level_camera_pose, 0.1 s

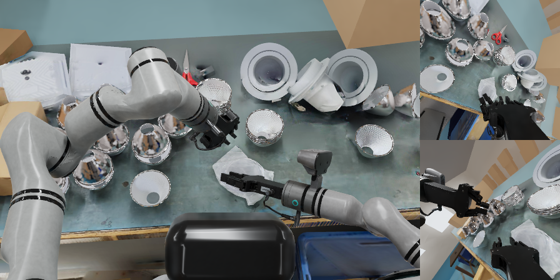R 48 815 430, -83 34 45, 55 69 48, 32. L 37 706 468, 36 89 28, 70 -46 55, 14. Camera 879, 0 84 55, 100 0 0
R512704357417534545555569548032 L509677367536589528570454555014

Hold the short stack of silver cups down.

R519704359418533547557558558040 L513677371535589530566454560014
